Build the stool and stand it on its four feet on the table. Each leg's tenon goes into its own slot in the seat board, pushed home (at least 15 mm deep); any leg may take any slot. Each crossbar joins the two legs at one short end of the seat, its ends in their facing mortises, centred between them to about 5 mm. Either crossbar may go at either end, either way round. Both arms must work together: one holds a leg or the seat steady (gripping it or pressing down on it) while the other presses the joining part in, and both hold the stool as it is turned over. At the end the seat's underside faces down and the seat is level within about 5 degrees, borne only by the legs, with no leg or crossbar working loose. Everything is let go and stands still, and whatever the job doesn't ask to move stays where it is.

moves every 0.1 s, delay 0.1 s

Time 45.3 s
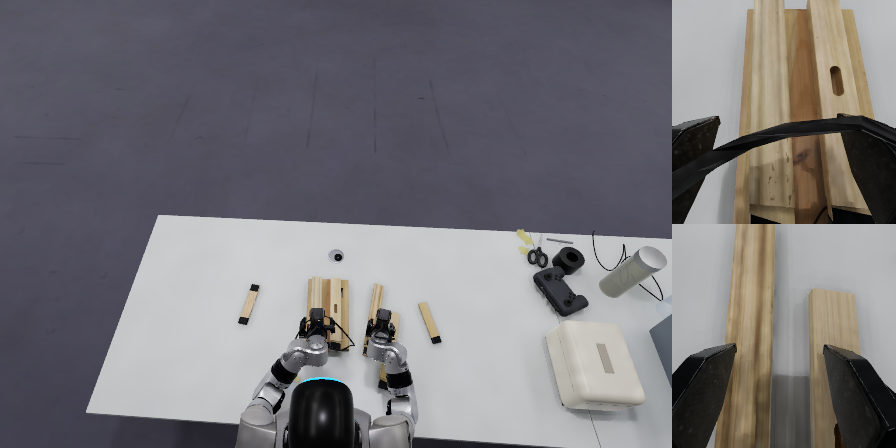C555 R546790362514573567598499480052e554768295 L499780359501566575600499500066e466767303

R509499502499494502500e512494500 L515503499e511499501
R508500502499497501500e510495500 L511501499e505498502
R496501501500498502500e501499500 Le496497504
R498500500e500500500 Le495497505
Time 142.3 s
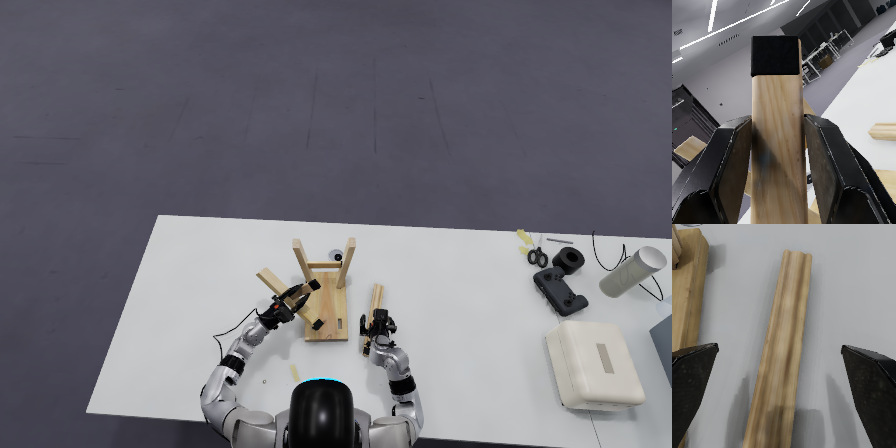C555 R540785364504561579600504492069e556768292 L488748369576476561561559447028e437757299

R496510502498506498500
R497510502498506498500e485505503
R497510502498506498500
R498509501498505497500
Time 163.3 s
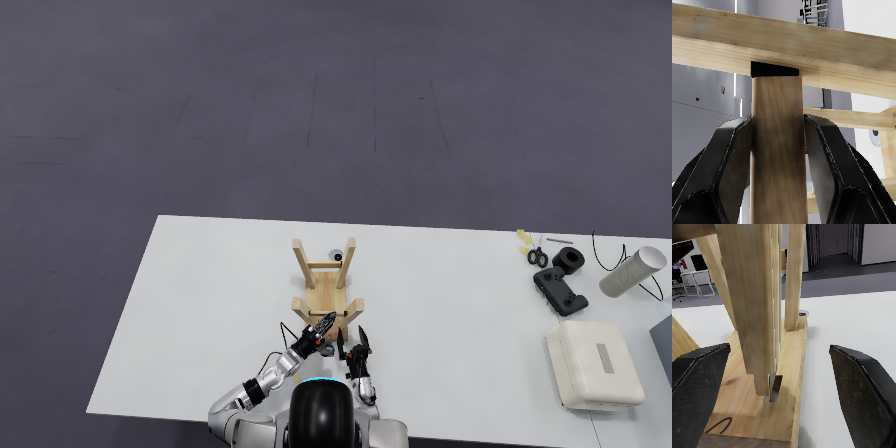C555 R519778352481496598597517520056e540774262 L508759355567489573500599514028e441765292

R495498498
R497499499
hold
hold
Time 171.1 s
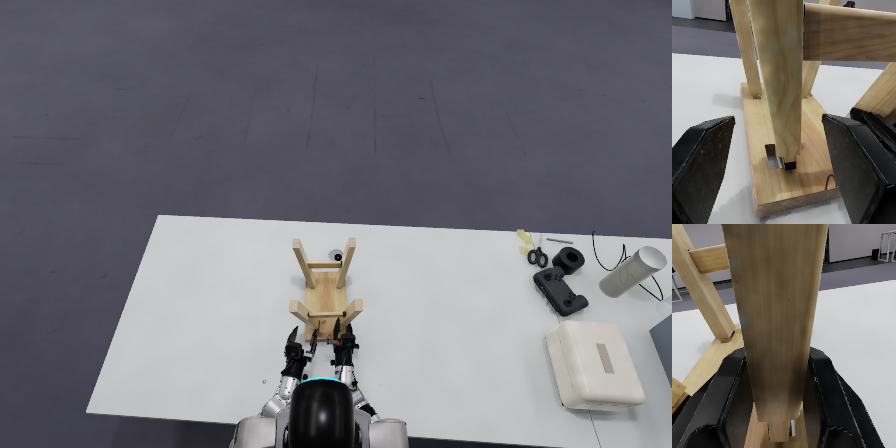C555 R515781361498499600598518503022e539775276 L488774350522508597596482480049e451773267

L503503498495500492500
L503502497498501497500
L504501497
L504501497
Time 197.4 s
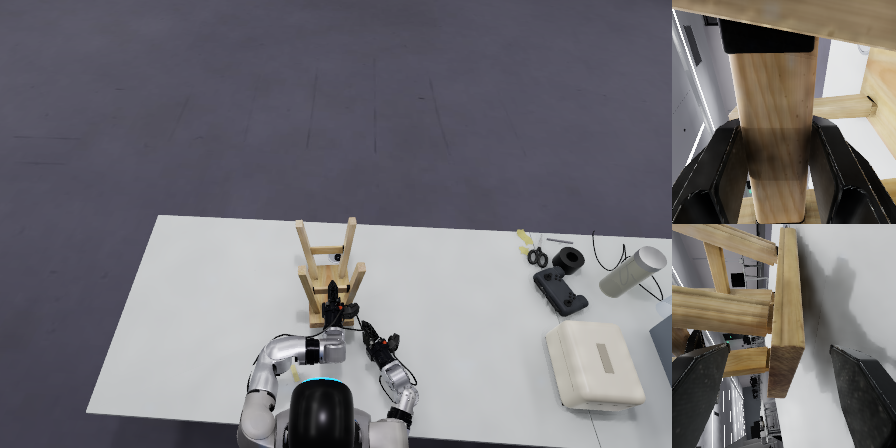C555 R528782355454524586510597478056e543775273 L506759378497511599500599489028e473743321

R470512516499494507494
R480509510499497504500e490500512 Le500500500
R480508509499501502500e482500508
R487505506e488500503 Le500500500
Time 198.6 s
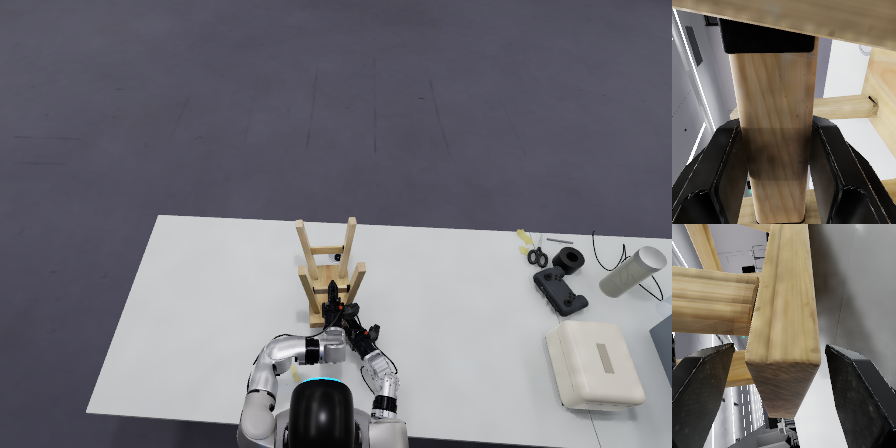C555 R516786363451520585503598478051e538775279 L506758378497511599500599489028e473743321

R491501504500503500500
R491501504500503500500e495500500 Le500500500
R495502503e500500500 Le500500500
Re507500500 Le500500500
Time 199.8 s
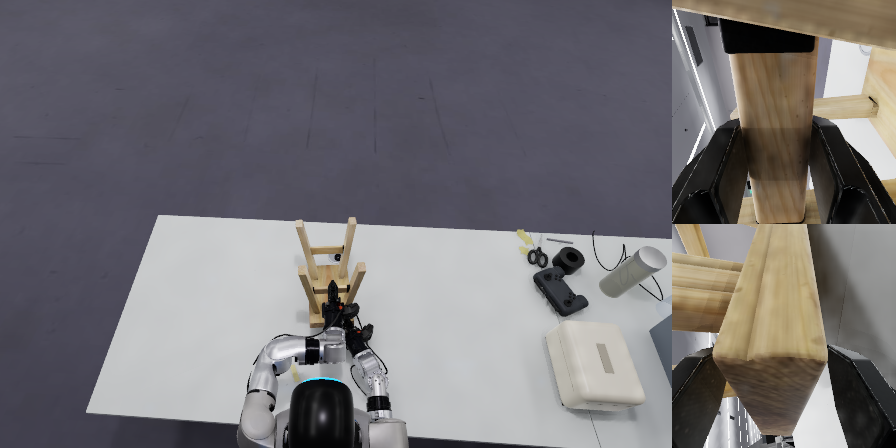C555 R512787365458522588502597477051e539775279 L506758378497511599500599489028e473743321

R497499502e500500501 Le500500500
R497500503501503497500
R497499504501504498500
R498499503501503498500e497500501 Le500500500
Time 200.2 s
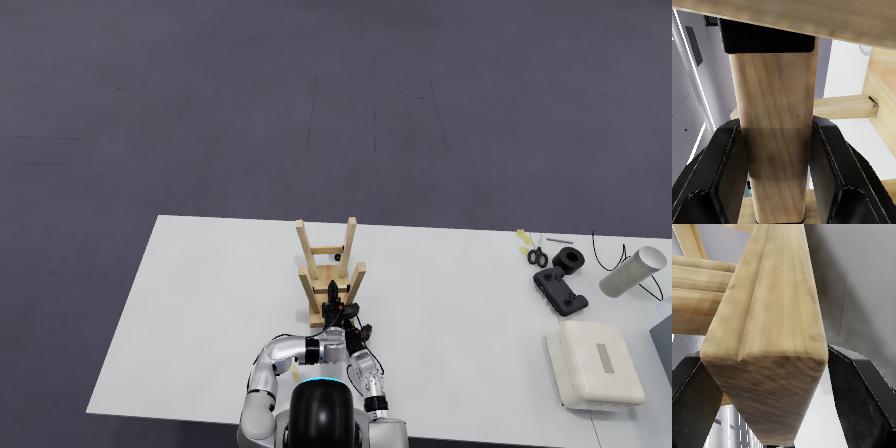C555 R511787366461522590501597477051e538775279 L506758378497511599500599489028e473743321

R499499501e503500501 Le500500500
Re507500502 Le500500500
R498499503501504498500
R497498503501503499500e499500502 Le500500500
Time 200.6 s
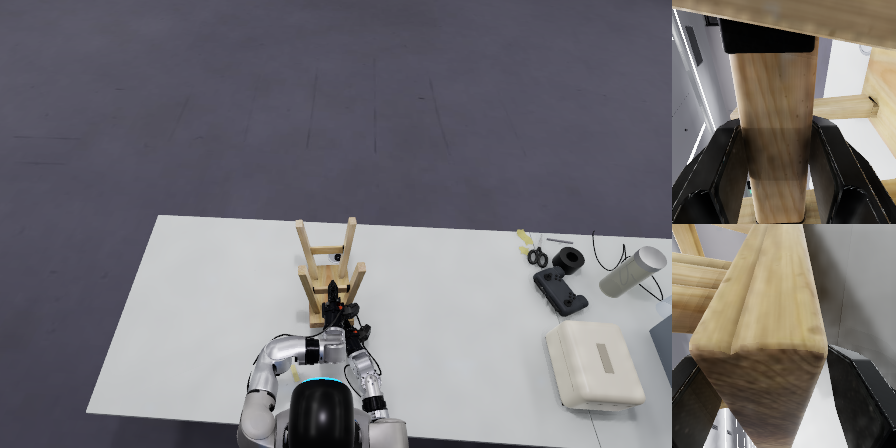C555 R511787366464522591502597477051e538775279 L506758378497511599500599489028e473743321

R499498503e502500502 Le500500500
R500501503501504497500
R500501503500504498500e500500502 Le500500500
R500501502500503499500e503500502 Le500500500
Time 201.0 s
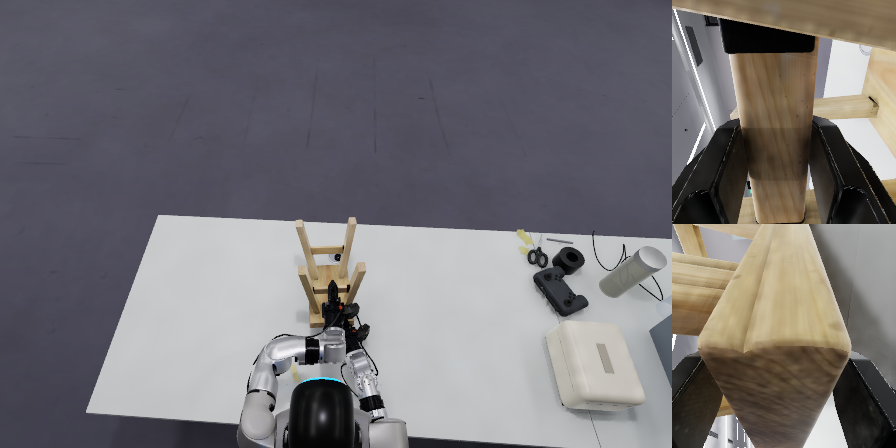C555 R510787367467522592501597477051e538775279 L506758378497511599500599489028e473743321

R500501503500504497500
R500502502500504499500e499500502 Le500500500
R500501502500503498500e501500502 Le500500500
R500501503501505497500
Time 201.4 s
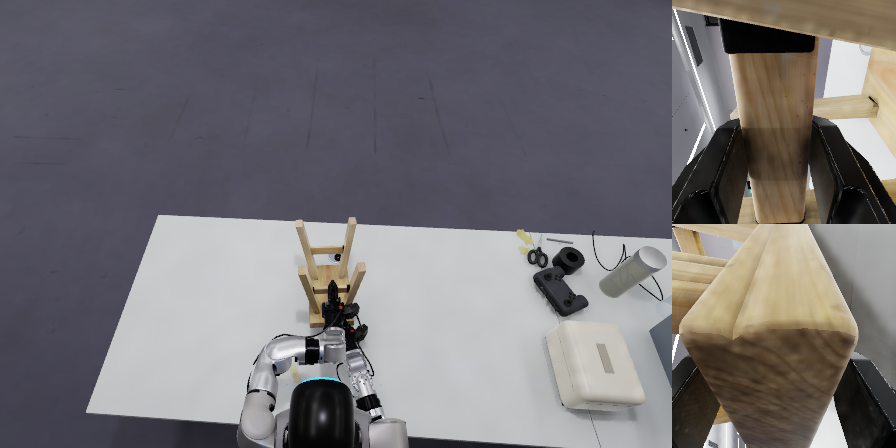C555 R510787367471522593501597477051e537775280 L506758378497511599500599489028e473743321

R500500502501504498500e500500503 Le500500500
R500501501501503498500e503499503 Le500500500
Re508499504 Le500500500
R499501503500504498500
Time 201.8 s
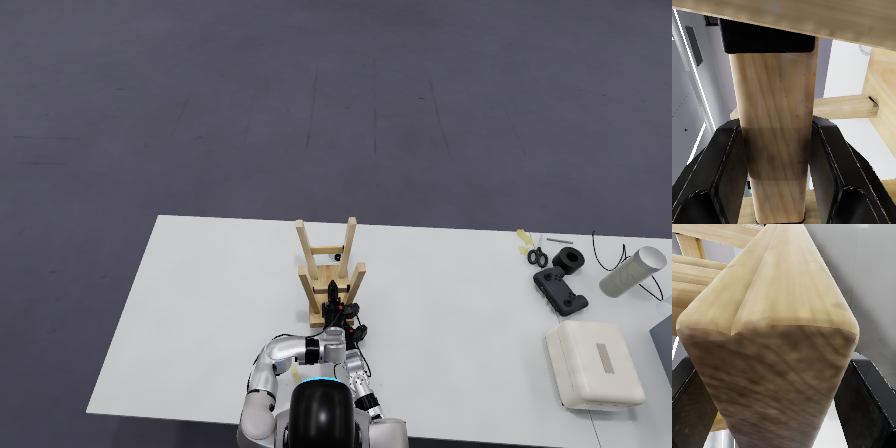C555 R510787368475522594502598478051e538775281 L506758378497511599500599489028e473743321

R499500503500504498500e498499504 Le500500500
R500500502500503498500
hold
R502501500
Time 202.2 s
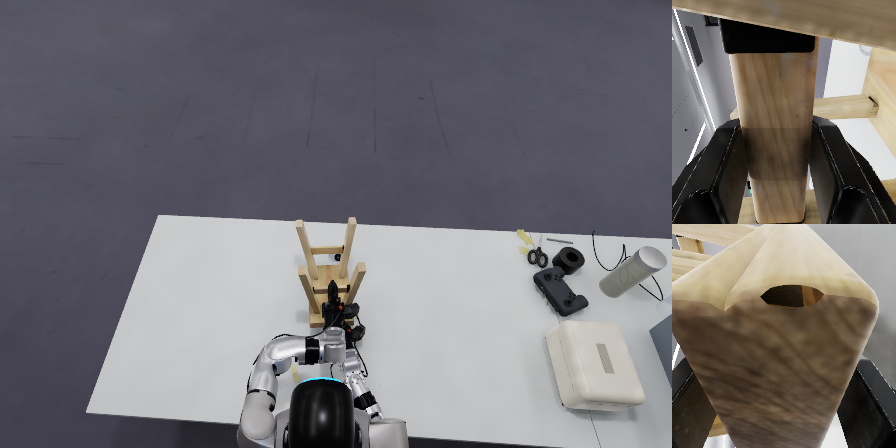C555 R509787369478522595501597478051e537775282 L506758378497511599500599489028e473743321

R502501500
hold
hold
hold
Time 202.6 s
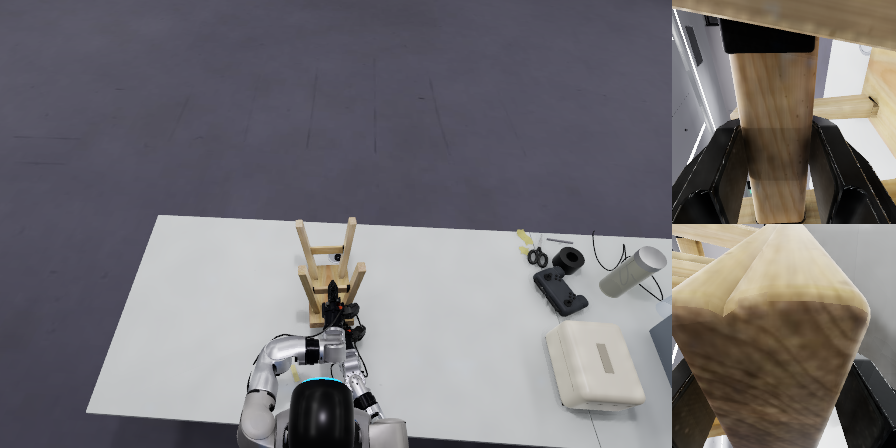C555 R509788369479522595502597478051e538775282 L506758378497511599500599489028e473743321

R500500502500502499460
R500500502500501499460e499500502 Le500500500
R499500502500503499464
R499499501501502500475
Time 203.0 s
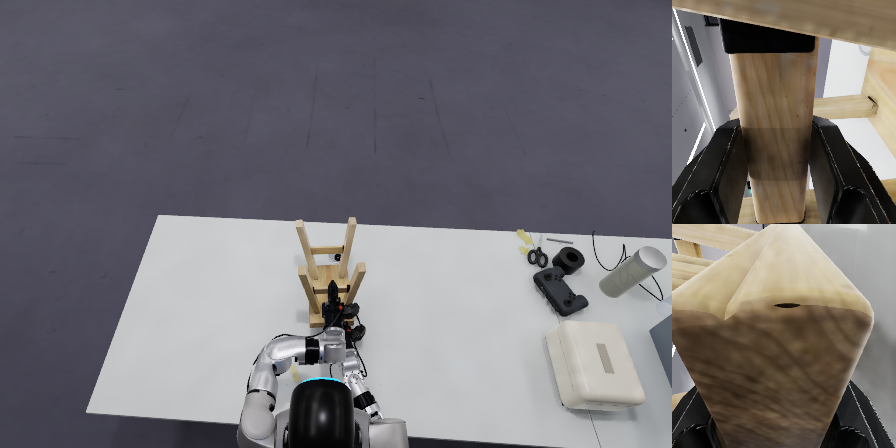C555 R509788369480523595503597477027e537775282 L506758378497511599500599489028e473743321

R500499501501502500475
R500499501501500499475
hold
hold
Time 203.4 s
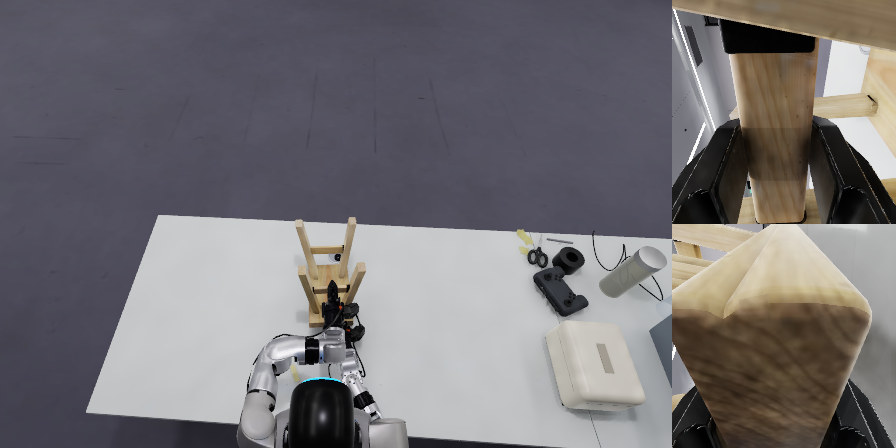C555 R509788369482523596502597477027e536775282 L506758378497511599500599489028e473743321

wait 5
R500496502502500501490 L501496500502501500490
R500492504504500501490 L501492500503500500490
R501487506506499498490 L499488500506500498490
R502482508508499495490 L498483501508499495490
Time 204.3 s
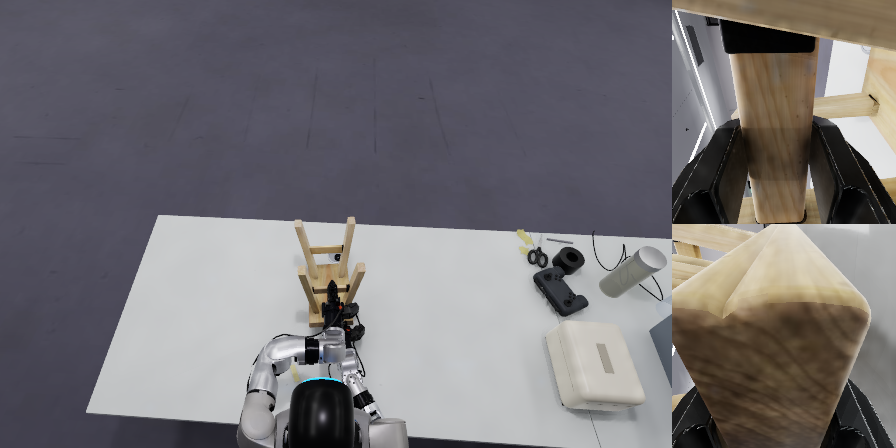C555 R509787370481522596504598479027e537775283 L505757378497509599500600491028e473743321

R505480510510499489490 L495482500509499488490
R506479509510499485490 L491485500509499483490
R507482508509499481490 L488490500508499479490
R507483507508499481490 L490493500508500478490
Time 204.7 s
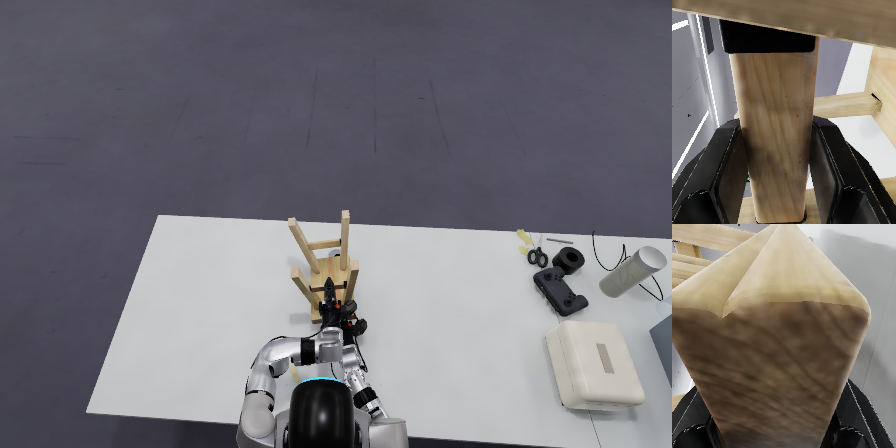C555 R511784372483517597519597486027e539774285 L503754378496502600514599499028e470746320

R507483507509499480490 L490494500508500478490
R505482507509498481490 L491495500508500478490e486509496
R505482507509499481490 L490496500508500478490e486508495
R505484507508499480490 L490499500506500477490
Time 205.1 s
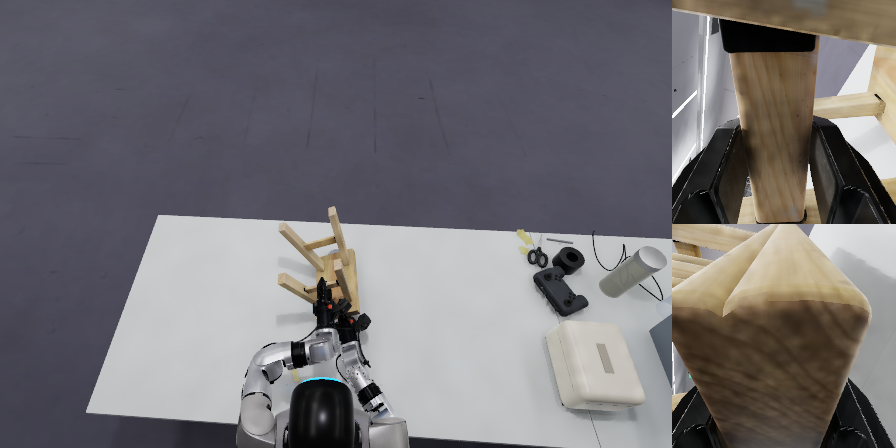C555 R515781374485515598542590492027e543773288 L499753378494495600537593507028e466751318

R504485506508499480490 L489502500505501477490
R502483505508499480490 L491500500506502477490
R503481505508500480490 L492499500507502477490
R502480505508500480490 L492499501507502477490
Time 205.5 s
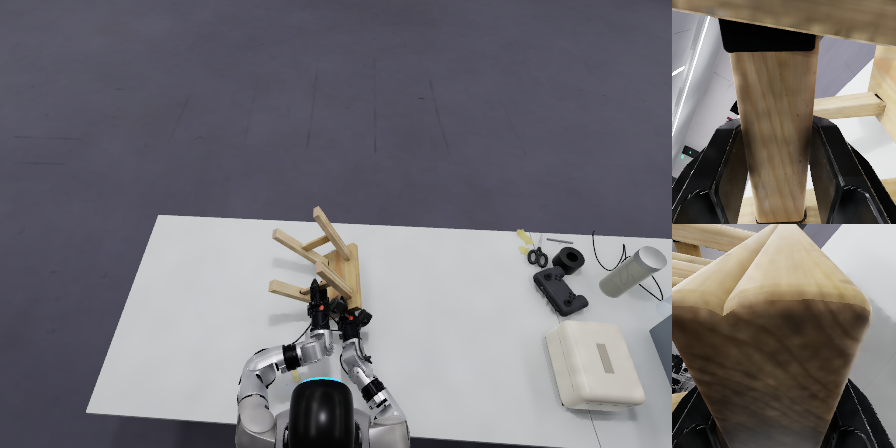C555 R517778376489513598566575497027e546772291 L494756378492492599561578512028e461755315

R501479505508500480490e502497507 L492499501507502476490
R500479505507500480490e502497507 L493499502506502476490
R500477504507500479490 L493498502506503476490
R499476504506501479490 L494497503506503476490
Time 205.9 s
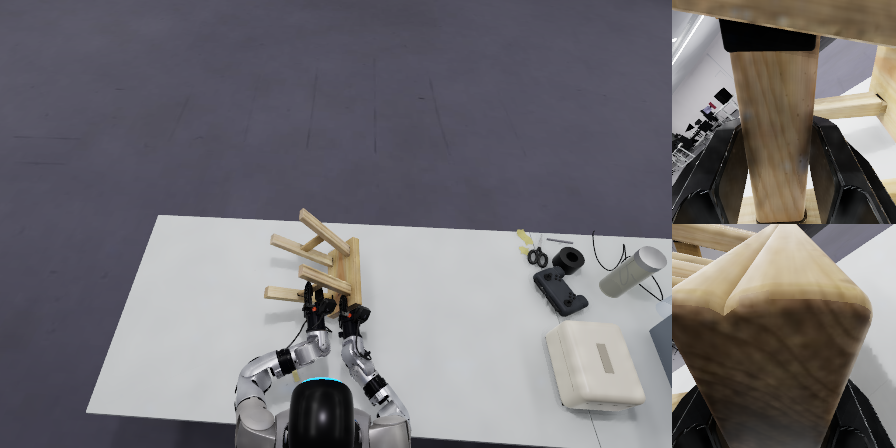C555 R518775377492511599581558500027e547770293 L491758379489489599577562515028e458758312

R498476503506501480490 L495497503505504476490
R498477503505501480490 L495499504505504477490
R497476502505501480490 L497498503505505476490
R497475502505502480490 L497497504505505476490
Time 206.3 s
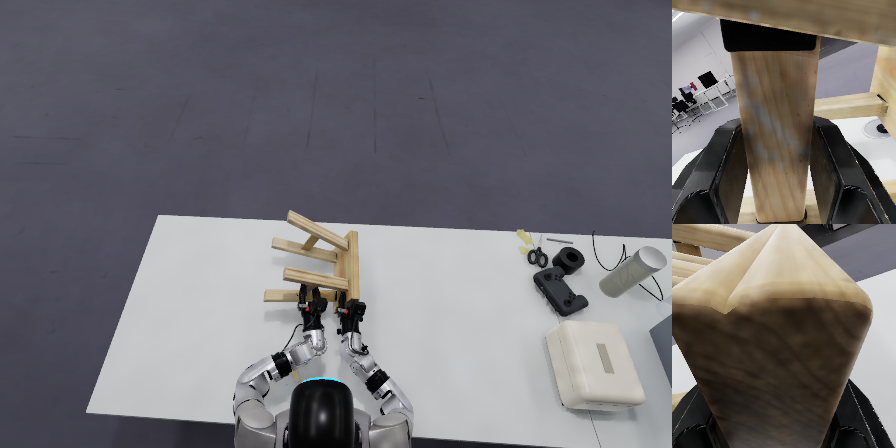C555 R518769378496509600593536501027e549768297 L488759380488488599590540516028e457761309

R496475502505502480490 L498497504504505476490
R496475502504502480490 L499497504504505476490
R495475501503502479490 L499497505504506476490
R495475501503503479490 L501496505503506476490
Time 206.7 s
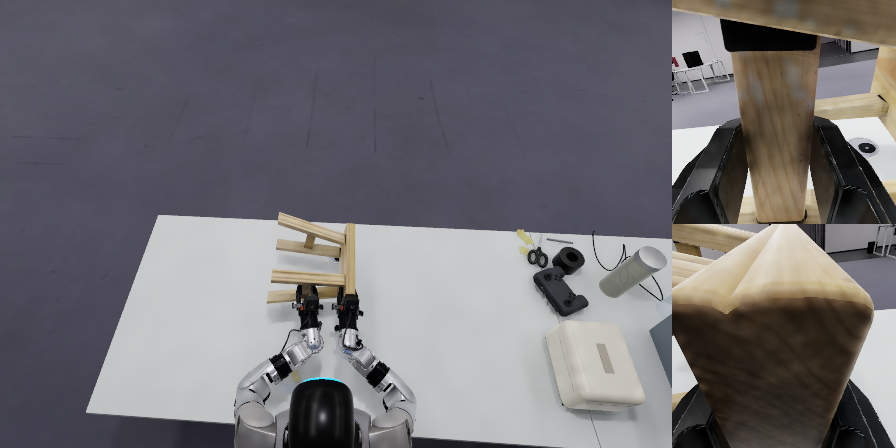C555 R517761379501506600600507499027e550764303 L486760382487488598598512515028e457763306

R494475501503503480490 L501495505504506476490
R493476501503503480490 L501496505503506476490
R493476500502503480490 L502495505504507476490
R493475500502503479490 L503493506504507476490
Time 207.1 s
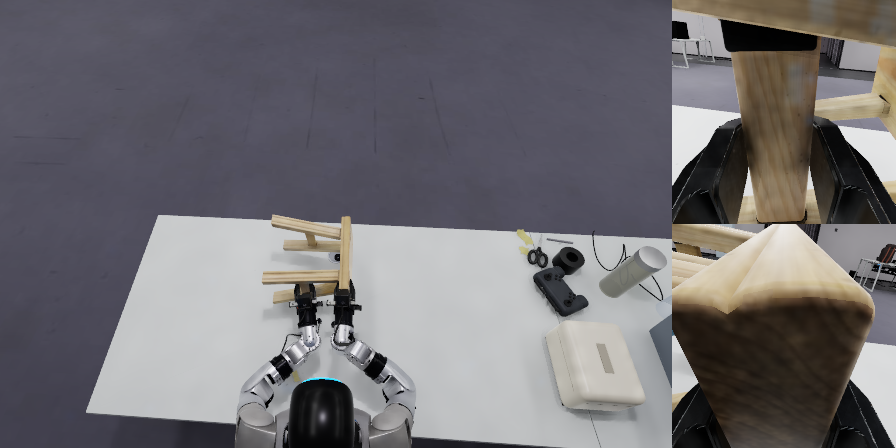C555 R515755380505503600599485496027e550760308 L484761383487489598599489512028e459765305

R493475500502504480490 L504492506504507476490
R492477501501505480490 L503493506503507477490
R492478501500505480490 L504493506503507477490
R492479501500505480490 L504493505502507477490e511504496
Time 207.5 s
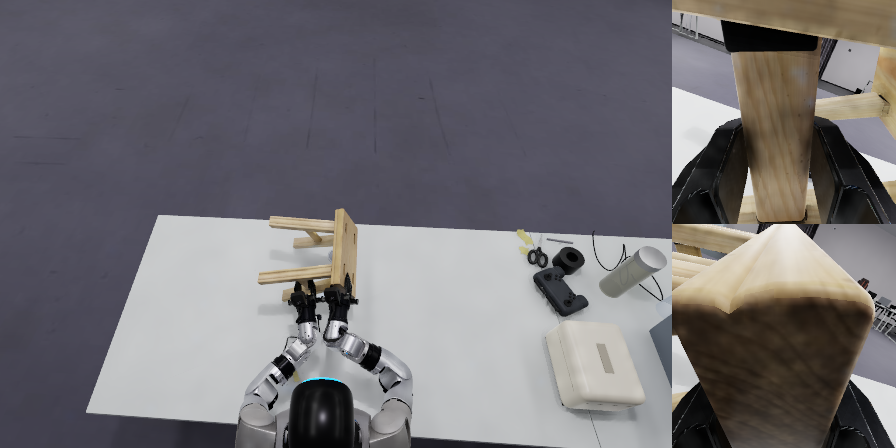C555 R512745381509498600590457491027e545753314 L485760386489490599591460507028e462766304

R491479500497505481490e479486511 L507493503500507477490e509504496
R491479500496506481490e475486511 L505491502499507478490
R491479501495506482490 L509490501498508478490
R494480502495506481490 L511490500498508477490
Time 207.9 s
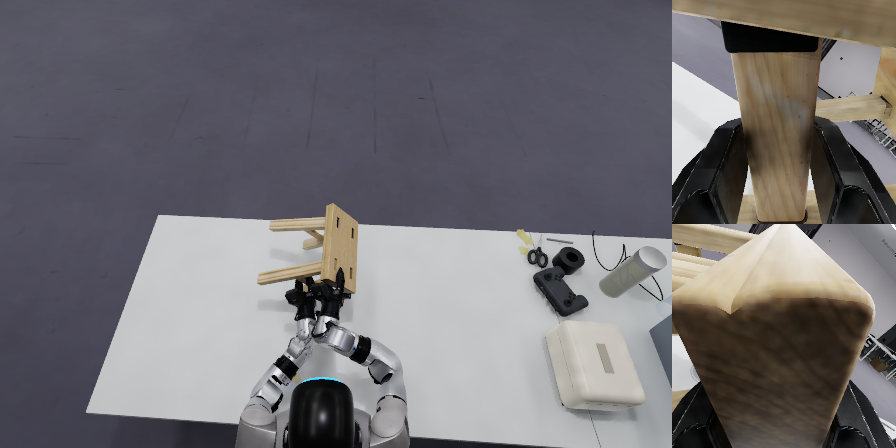C555 R507739381512498599575435489027e538747319 L485760387491497600579439505028e465767303

R495485502494506481490 L512494499498507477490
R495487502494506481490 L513495498498507477490
R493490502494506481490 L513497497498507477490
R493492503494506481490 L512497497498506477490
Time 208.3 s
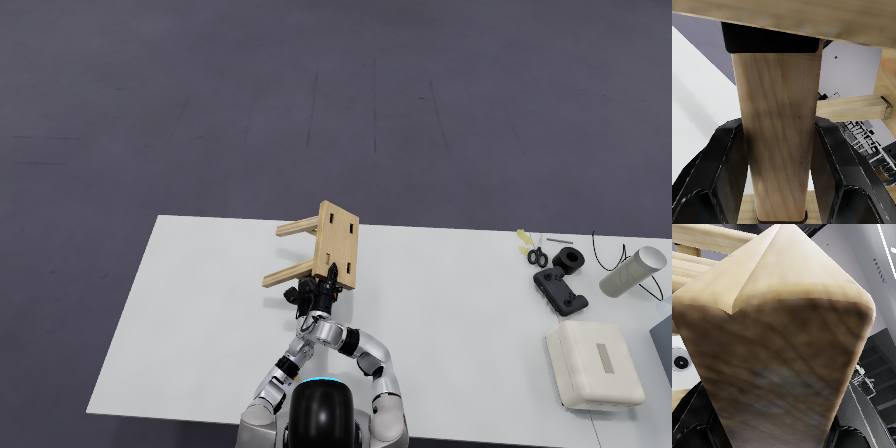C555 R504735381517502599557418492027e531740321 L487761387496506600561421507028e466768303

R492498503495506480490 L513501497498506477490
R497500502497504487490e487489500 L510499498500504484490e505502496
R496502502498504487490 L510500498501504484490
R498498501499503492490e492492499 L508495498503503489490e501501499
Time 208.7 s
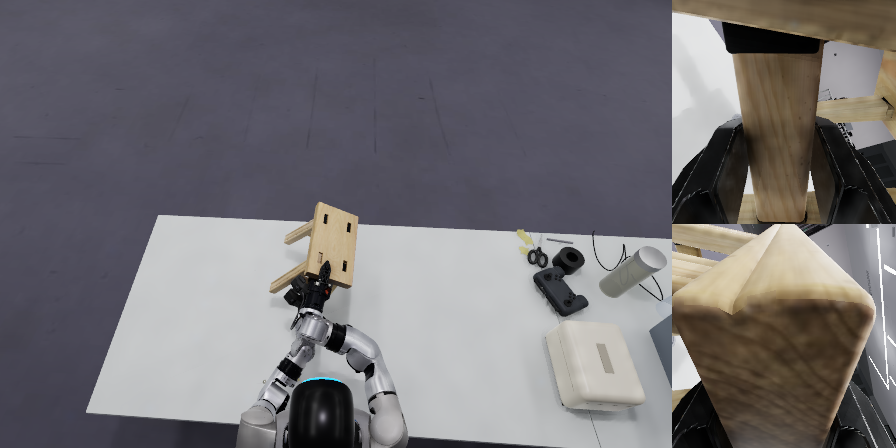C555 R501735382520504598541409495027e525736321 L490764387500512599546412511028e468768301

R497502503498503488490 L510499498503503484490
R499501502499502492490e493493499 L509497498503503489490e501501499
R501500501500503495490e495495499 L506494499504502492490e498500501
R498501501499503492490 L509496498503502489490
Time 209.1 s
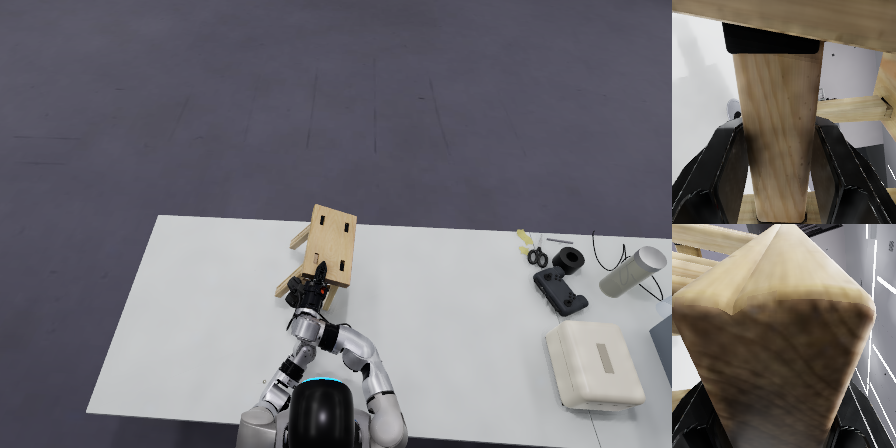C555 R499737382521504598530405498027e522733321 L491767386503515599535407513028e469769301

R499500501499503493490e492493498 L508495498504502490490e500500500
R502497502500502495490e496495499 L507492499505502492490e498499502
R499504502499502492490 L509498498503502490490
R500501502500502493490e493495498 L508496499503501490490e501500500
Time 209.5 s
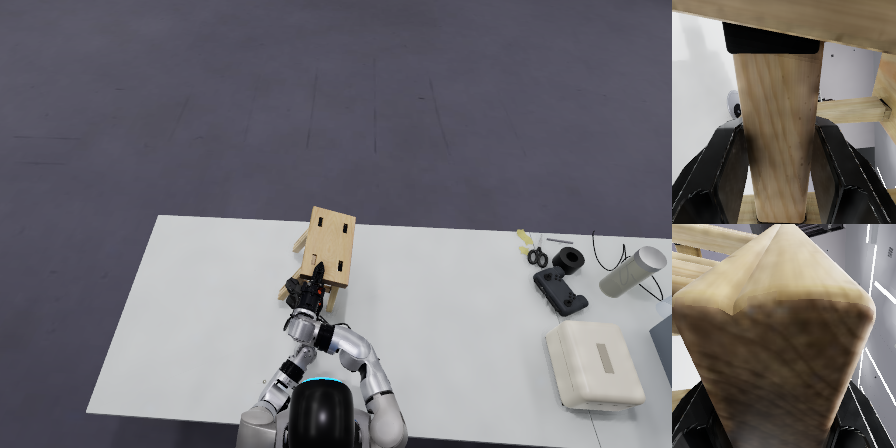C555 R497739382522506597523403501027e520732320 L492770386504517598527405515028e469769301

R502498501501503495490e495496499 L507493499504501493490e499499502
R500503502500502492490 L509497498504501490490
R500501502500502493490 L508495499504502491490
R502498502501502495490e495495498 L508492499505502493490e501500500
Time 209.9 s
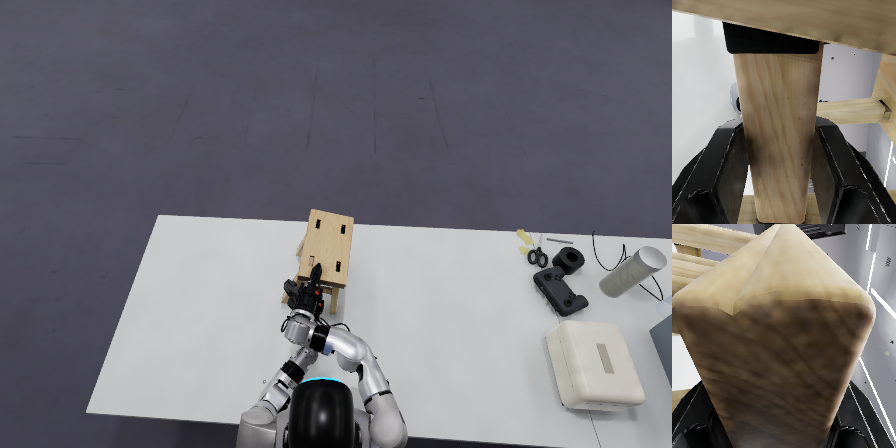C555 R496741383522505597515401502027e518731319 L493772385505519598519403517028e469769301

R502502502500502494490 L508496499504502492490
R502502501500503494490e493497497 L508496499504502493490e501500500
R501505502499503492490 L510499498503502491490
R502503502500503495490e493498496 L508497498503502494490e500500500
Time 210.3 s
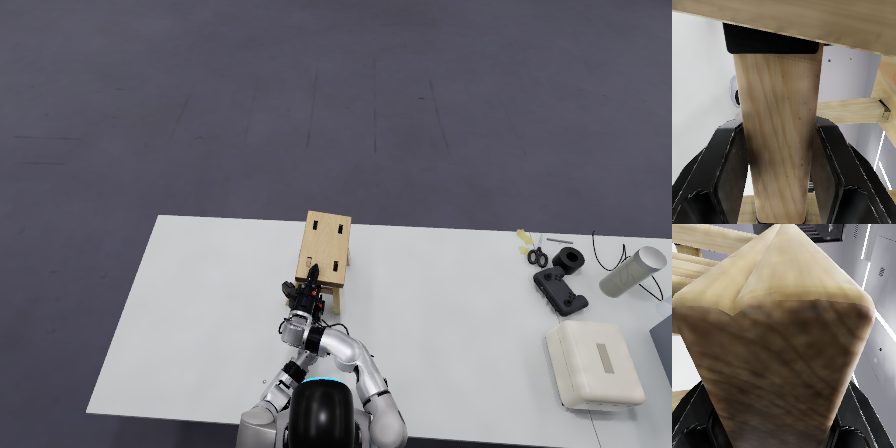C555 R494743383522504598508400503027e515730318 L494774385506519598511402518028e470769300

R503505502499503494490 L509499498503502492490
R505503501499503496490e495500497 L509498498503502495490e499500501
R505504502499503496490 L510498498503502494490
R505505502499503498490 L508500497502502496490
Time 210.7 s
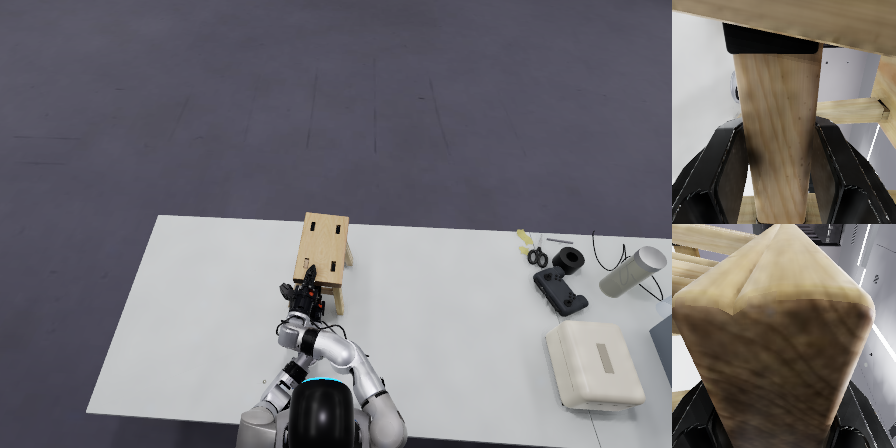C555 R493745383521503598501400503027e513730317 L495775385506519598505402519028e470769300

R505507502498503499490 L507502497502502498490
R507506502498503500490 L507501497502502499490
R507507501498503500490 L507503497
R507509501498503501490 L506505497
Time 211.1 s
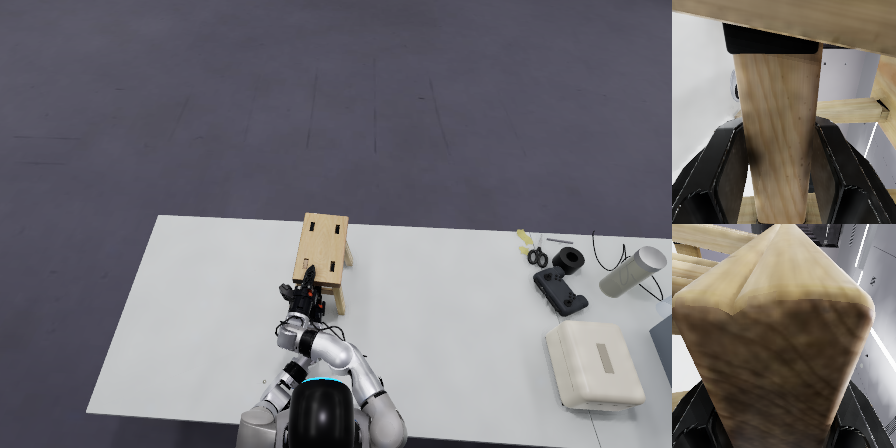C555 R493745383522502598499400503027e511730316 L495776385506518598503402518028e470769301

R507509501498503501490e499501500 L506504497e498501499
R507510501498503501490 L506506497
R508511501497503501490 L506507496
R508509500497503501490 L505506496
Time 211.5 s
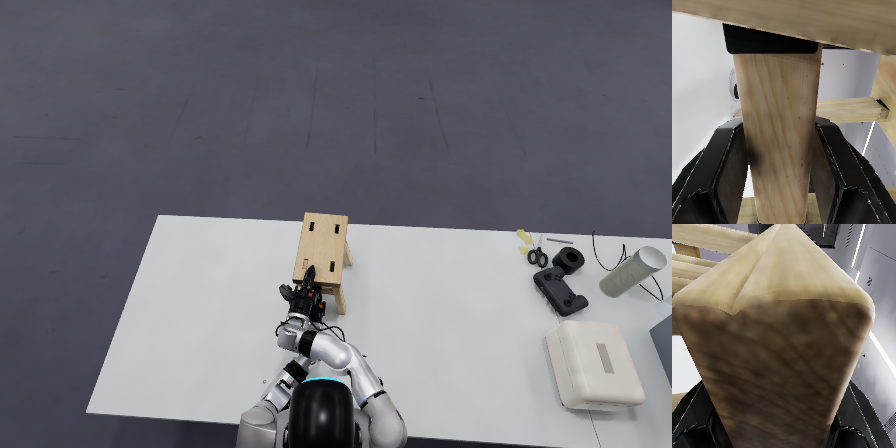C555 R492746383521501598498400501027e511731316 L495776386507517598502401517028e470768301

R507509500496503501490 L505506496
R508509500496504501490 L505506495
R508509500496504501490 L505506495
R507508500496503501490 L505506496
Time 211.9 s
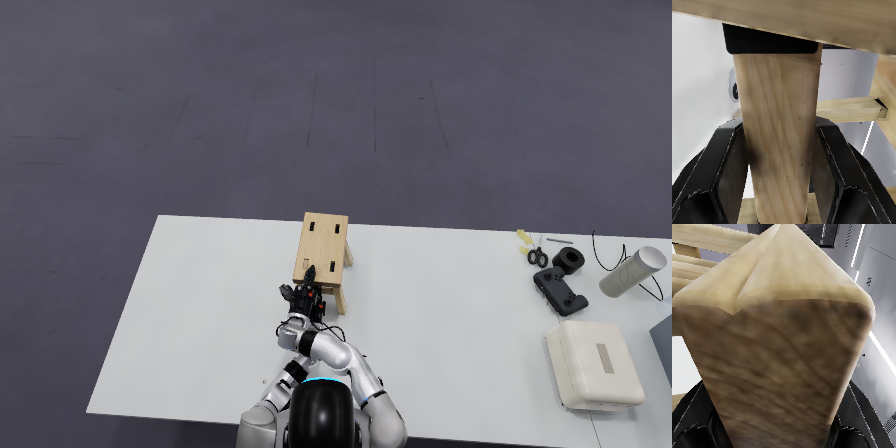C555 R493746383521500598499400501027e511731316 L495776386507516598502401516028e470768301

R507508500496503501490 L504506496
R506508500497503501490 L503506497
R505507500497502501490 L502505497
R504507500497502501490 L501505498
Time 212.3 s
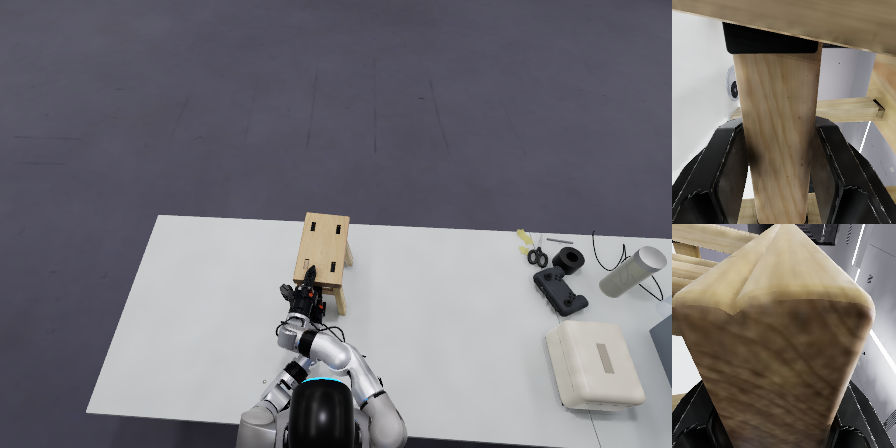C555 R493746383523501597499400501027e511731316 L496776386507515599502401515028e470769301

R504506501497501501490 L501505498
R504506501497501501490 L501505498
R503506501 L501504498
R504506501497501501490 L500505498
R503506500 L500505498
R503506500 L500504498
R504506501 L500504498
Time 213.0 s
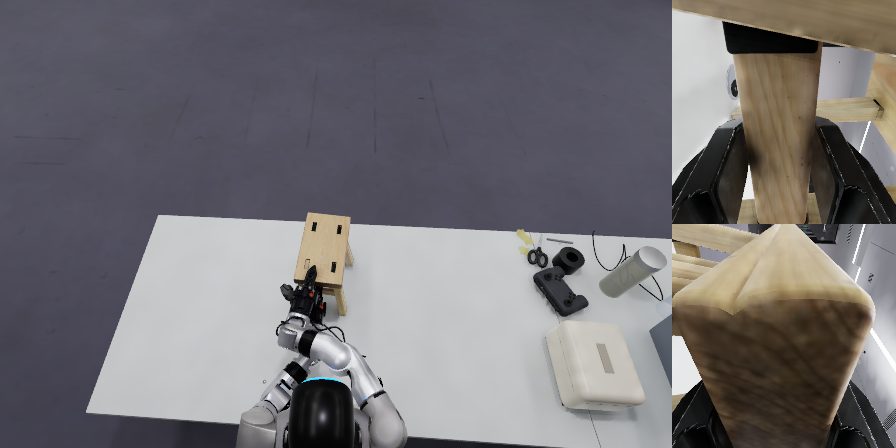C555 R494746383523501597499400501027e511731316 L496776385508515599502401515028e470769301

R503506501 L500504498
R503506501 L500504499
R502506501 L500504499
R502506500 L500504499
R502506501 L500504499
R502506500498501501523 L500504499498500500521
R502506500498501501523 L500504499498500500521
